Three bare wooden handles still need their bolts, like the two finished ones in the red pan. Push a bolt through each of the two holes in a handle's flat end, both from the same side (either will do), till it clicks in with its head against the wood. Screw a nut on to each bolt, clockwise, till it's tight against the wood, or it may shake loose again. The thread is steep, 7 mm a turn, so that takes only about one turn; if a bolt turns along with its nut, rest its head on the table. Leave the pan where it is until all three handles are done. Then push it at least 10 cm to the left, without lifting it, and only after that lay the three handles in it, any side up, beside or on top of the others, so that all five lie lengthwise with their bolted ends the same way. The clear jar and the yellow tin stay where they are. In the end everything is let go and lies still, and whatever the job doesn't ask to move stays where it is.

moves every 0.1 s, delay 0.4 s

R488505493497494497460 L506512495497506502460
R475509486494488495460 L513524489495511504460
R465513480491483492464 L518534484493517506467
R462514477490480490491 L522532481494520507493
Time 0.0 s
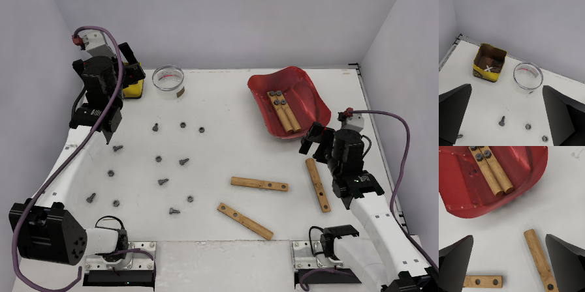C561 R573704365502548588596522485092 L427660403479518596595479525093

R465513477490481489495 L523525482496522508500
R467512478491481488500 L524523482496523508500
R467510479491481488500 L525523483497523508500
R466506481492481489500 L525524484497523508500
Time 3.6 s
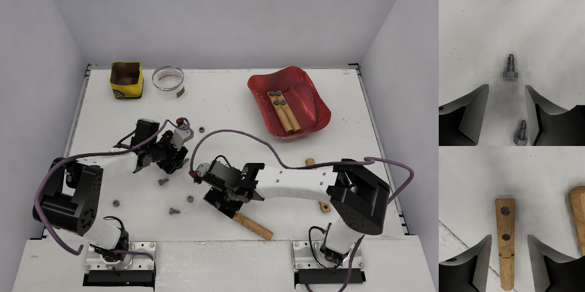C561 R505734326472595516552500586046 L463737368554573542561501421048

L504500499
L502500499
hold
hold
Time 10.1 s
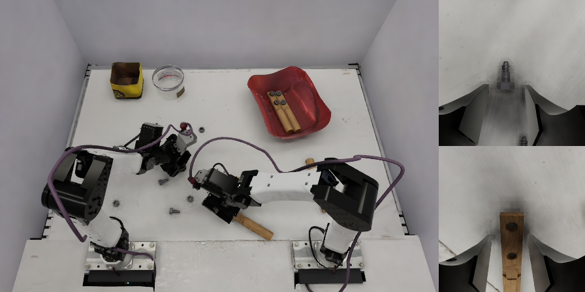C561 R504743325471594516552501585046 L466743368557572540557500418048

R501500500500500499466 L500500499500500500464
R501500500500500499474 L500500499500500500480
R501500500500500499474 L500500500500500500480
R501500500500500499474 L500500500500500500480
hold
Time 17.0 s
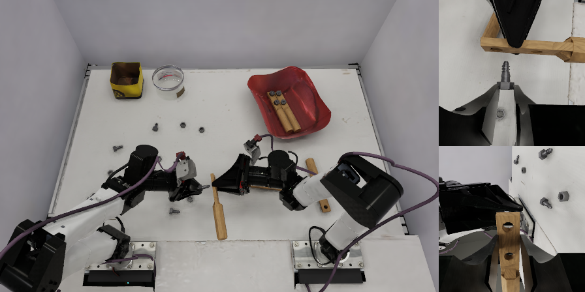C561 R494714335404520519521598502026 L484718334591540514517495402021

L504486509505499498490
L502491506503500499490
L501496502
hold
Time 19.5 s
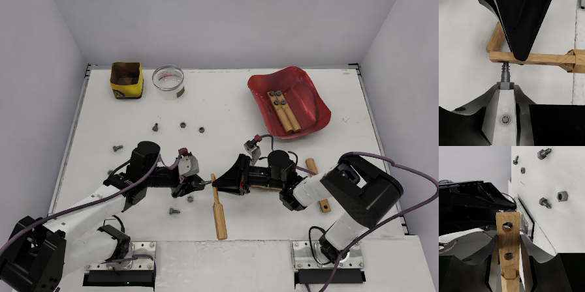C561 R495715335404521520521598501026 L486715337591539515517498402021

R499498501 L503494503
R499498501 L503494503
R499498501 L503494503
R499498501 L503494503
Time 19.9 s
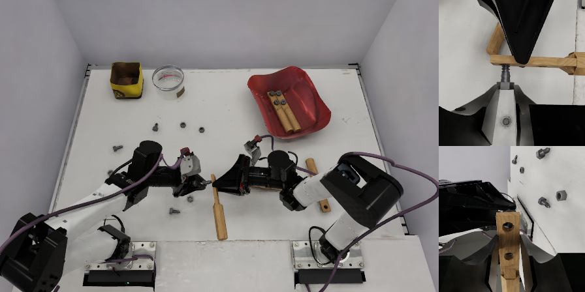C561 R495715335404521520522598501026 L487715337591539515517499401021

R499498501 L502495502
R499498500 L502495502
L502496501
L502496501
L502496500
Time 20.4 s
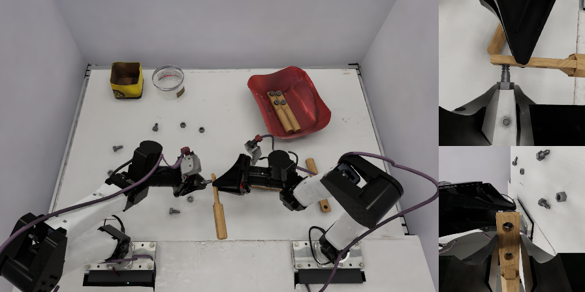C561 R495715336404521521521598502026 L487715338591539516519498402021

L502496500
L501496500
L501496500
L500497501
L499498502
L499497502
L499497501
L499498501
L499498501
L499498501
L500498500
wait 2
R500502501 L498504499
R501503501 L497505499498499502490
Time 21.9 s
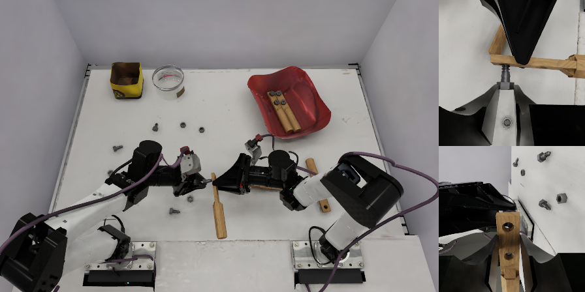C561 R495714336404520521521598502026 L487714338591538517518499402021

R501503501 L497505499498498502490
R501503501 L497505499497498502490
R501503501 L497505499498498502490
R501503501 L497505499497498502490
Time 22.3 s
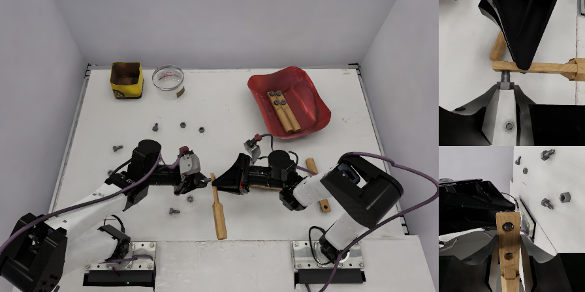C561 R494713336404519520520598503026 L488713338592535516516501401021

R501503501 L497505499497498502490
R501503502 L497505500498498502490
R501503502 L497505500
R501502502 L498504500
R501501502 L499503500
R501501502 L499502501
hold
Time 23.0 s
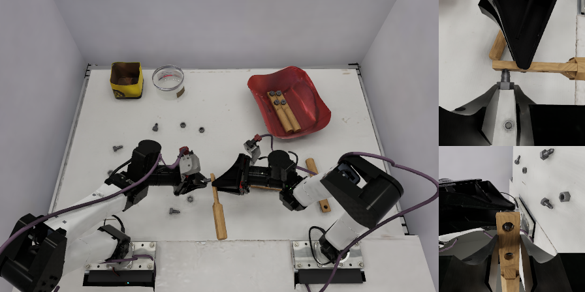C561 R494714335404520519521598502026 L488713338592536516517500401021

hold
hold
L507499500
L513497501
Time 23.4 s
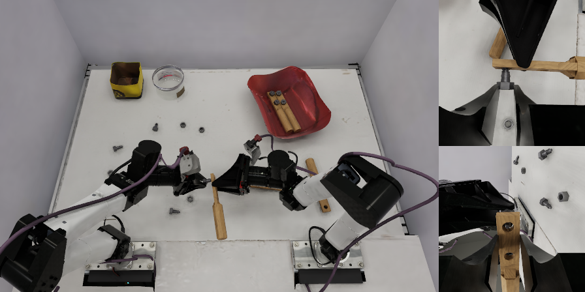C561 R494714336404520520521598502026 L488714338591537516518500402021

L521494503
L526492505
R499498499 L522490505
R499497500 L520489504
R499496499 L519489503501502497490
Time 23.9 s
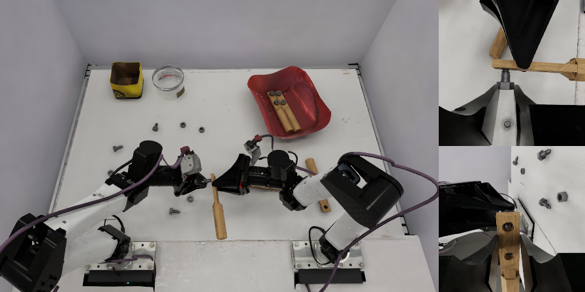C561 R495715336404521520522598501026 L489714338591538517519499402021

R499496499 L518488502501503497490
R498495498 L517487501502504496490
R497493496502498502490 L516486499503504496490
R496493495502497503490 L512486498503505495490
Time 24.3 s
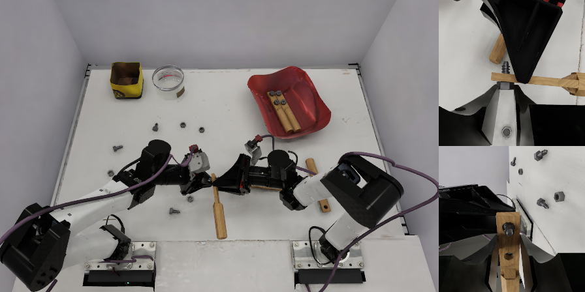C561 R495715336405522521523597500026 L492715340589540519521499402021

R496493495502497503490 L509487497503505495490
R496493495503497503490 L506488496503506495490
R496493495503497503490 L503488496503506495490
R496493495503497503490 L501489495503506495490
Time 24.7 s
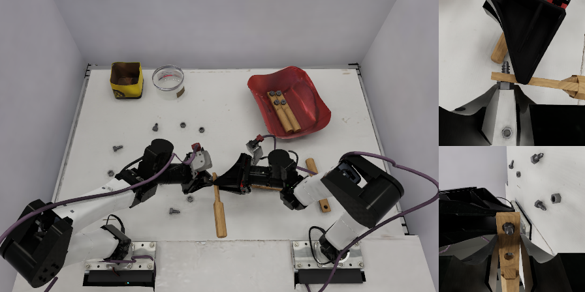C561 R496716337405523522524597499026 L493715340589542520523498403021

R497494495502497502490 L499491494502506495490
R497497494501497501490 L500494493502506496490
R498500495 L501497493502506497490
R499501496 L502498494502505498490
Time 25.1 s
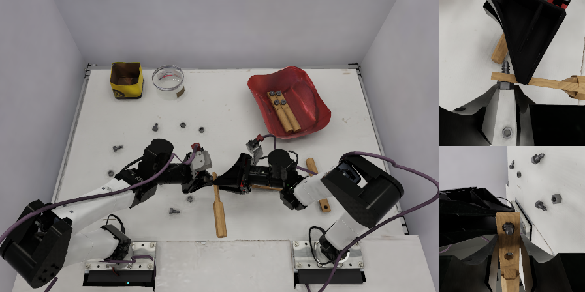C561 R495715337405522522522597500026 L492714340589540520523498403021

R500501497 L502498495503505498490
R500501497 L503498496503504498490
R500501498 L503499496503504498490
L503498497502503498490
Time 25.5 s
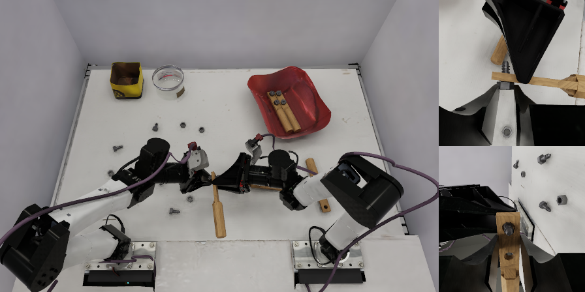C561 R495714337404520522521598502026 L492713340590539519521497402021

L502498498502503499490
L502497499
L502497500
L502497500
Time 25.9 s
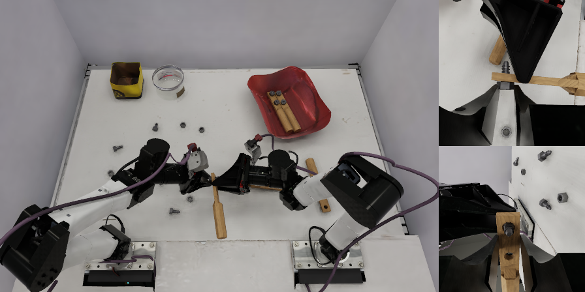C561 R495714336404520520521598502026 L492713339591538517519498402021

L502497500
L502497500
L502497500
L502497500
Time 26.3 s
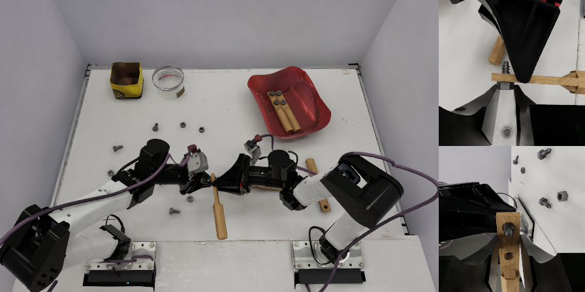C561 R495714336404520519521598501026 L492713339591538517518499402021

L502497500
L502497500
L502498500
L501497501
L501498501500500499514
L501498501500500499510
L501498501500500499509
hold
L499502501
hold
L487505499
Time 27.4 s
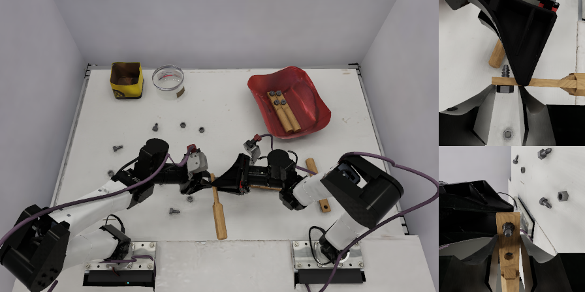C561 R494714336404521519521598502026 L492712339592536516517500401030

L474509498
L464516491499501504513
L458527483498503510513
L458542472494506517510
L459551466492508521500
L458553463491508523500
L457549463491509523500
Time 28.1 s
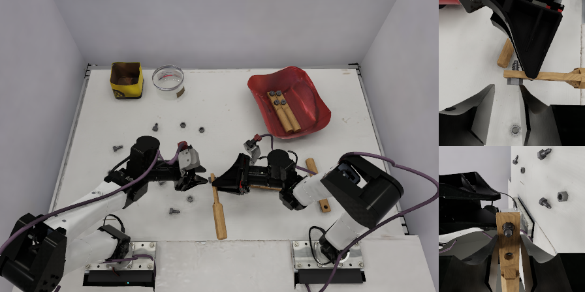C561 R494714336404521519521598502026 L486709341592533519519505402042

L457545463492509522500
L458541464493509522500
L467532469494507518500
L469529472494506517500
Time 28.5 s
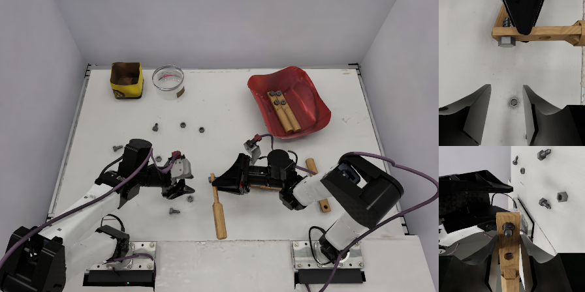C561 R494714336404521520521598502026 L477719336587547513512505401043

L471527475494505516500
L471526477494504516500
L473524477494504515500
L477524478494503513500
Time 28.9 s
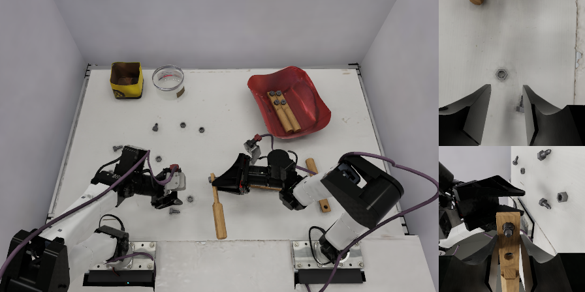C561 R494714336404521520521598502026 L469726330581558506504504400043

L480523480494502510500
L483524481493501509500
L484526480492500508500
L485527478491500508500
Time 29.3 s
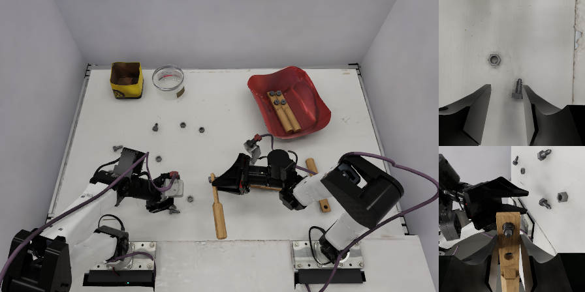C561 R494714336404521520521598502026 L465730328576565504500506400043

L485528478492500508500
L486524481493500507500
L486521482493500507500
L487518482493500507500
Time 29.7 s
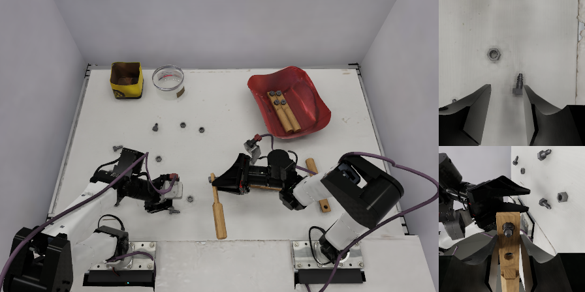C561 R494714336404521520521598502026 L463732328575566503499506400043

L488517482493500507500
L488516481493500507500
L488516481493500506500
L489515482493500506500
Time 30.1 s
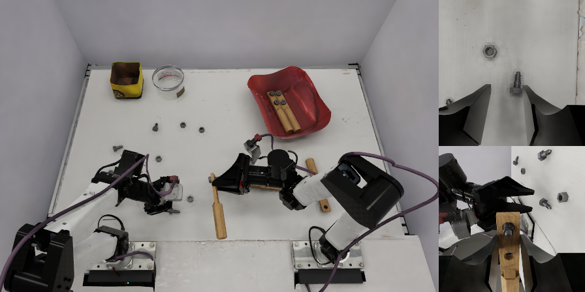C561 R494714336404520520521598502026 L463734328575567503499506400043

L491511485494500504500
L495506490495500503500
L497503494497500501500
L499501497
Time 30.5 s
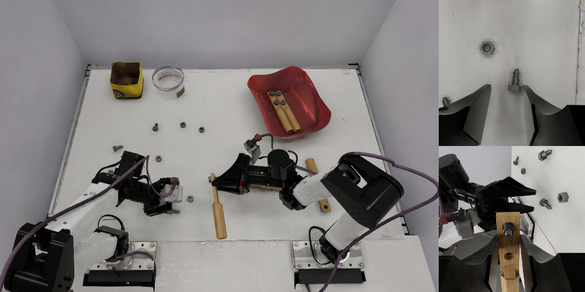C561 R494714336404520520521598502026 L461736326572569502499504400043

hold
hold
hold
hold
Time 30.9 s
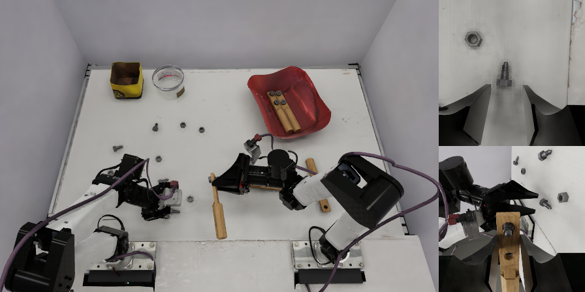C561 R494714336404520520521598502026 L460738323570571499499500400043

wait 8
L502503502500504500500
L502506503500507500500
L502508505500510499500
L503502508503508498500
L504498512506505497500
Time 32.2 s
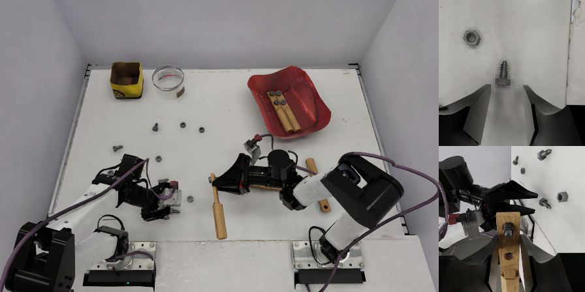C561 R495714336404521520521598502026 L460738323570571499498500400043

L506495516508503497500
L506498515507502497500
L505501513506502498500
L505500511505501498500
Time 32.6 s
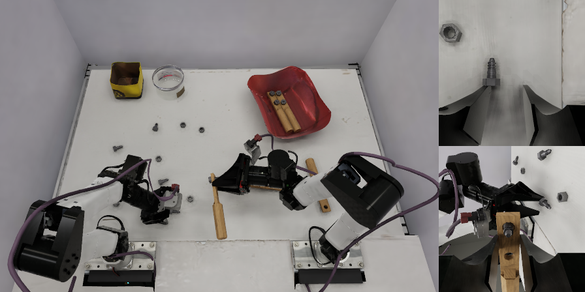C561 R495714336404521520521598502026 L459743321569572489492493401043

L504498509504501498500
L504497507503501498500
L503498504
L503498504
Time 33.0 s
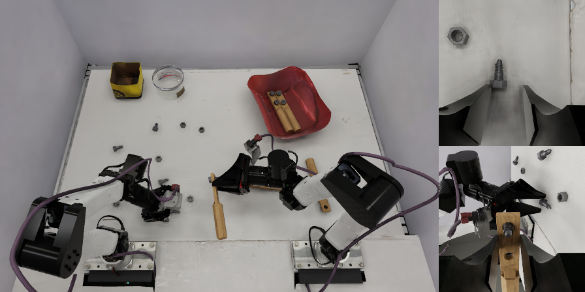C561 R495714336404521520521598502026 L459744323569572491491497400043

L503497504
L503497504
L502498503
L502498503
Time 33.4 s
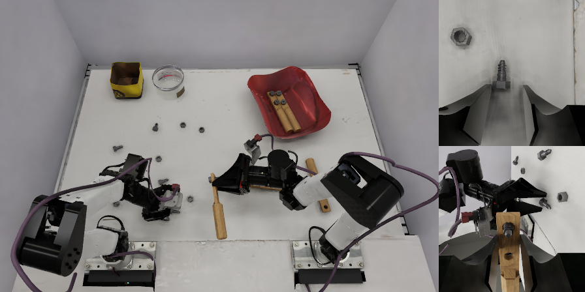C561 R495714336404521520521598502026 L459744323569571492490498400043

L501498503
L501498502
L501499502
L501499502
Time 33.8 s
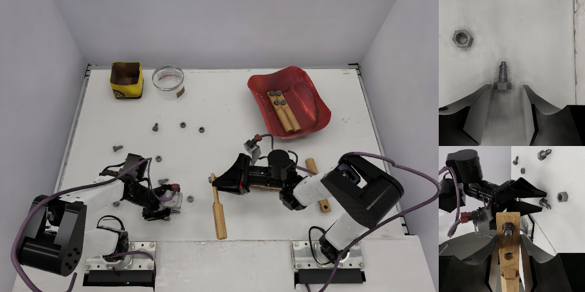C561 R495714336404521520521598502026 L460743324570571492490499401043

L500499502
L500499502
hold
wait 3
L500500500500500500460
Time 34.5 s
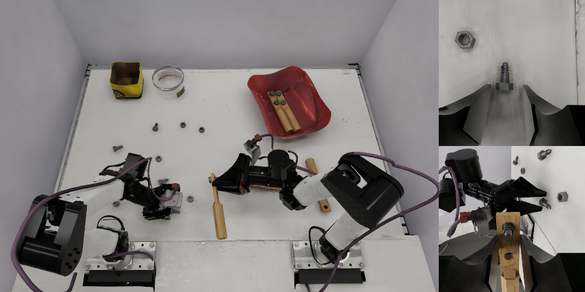C561 R495714336404521520521598502026 L460743324570571492490499401043

L500500500500500500460
L500500500500500500470
L500500500500500500480
L500500500500500500480
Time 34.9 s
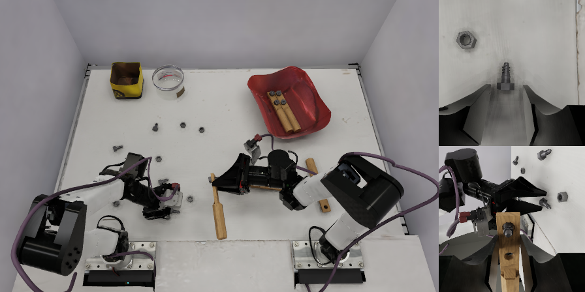C561 R495714336404521520521598502026 L460743324570571492490500401030

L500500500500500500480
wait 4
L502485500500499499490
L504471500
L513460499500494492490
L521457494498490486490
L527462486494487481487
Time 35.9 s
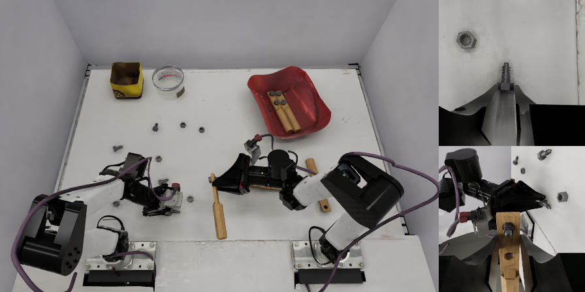C561 R495714336404521520521598502026 L460743325570571493490500401021

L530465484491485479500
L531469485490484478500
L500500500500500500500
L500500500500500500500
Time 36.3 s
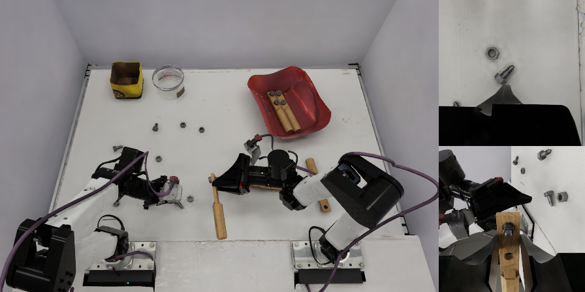C561 R495714336404521520521598502026 L466727327580560504497510400000

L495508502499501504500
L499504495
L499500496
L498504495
